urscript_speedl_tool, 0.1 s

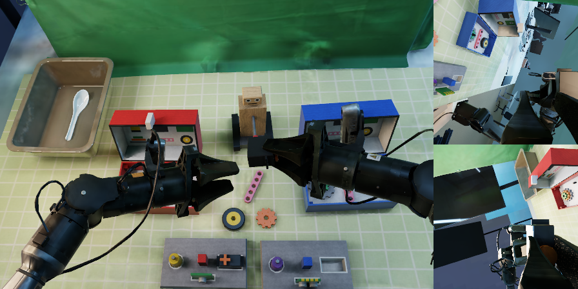R 47 516 275, -88 24 42, 11 94 -32, 24. L -32 551 251, 90 33 29, 23 -92 32, 38. Camera 851, -7 87 49, 100 8 0

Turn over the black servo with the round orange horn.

speedl(in_tool([0.013, 0.001, -0.014, -0.07, 0.05, -0.70]), a=5) # right
rq_move(255) # right
speedl(in_tool([-0.024, -0.087, 0.015, 0.26, -0.03, 0.63]), a=5) # left
rq_move(171) # left
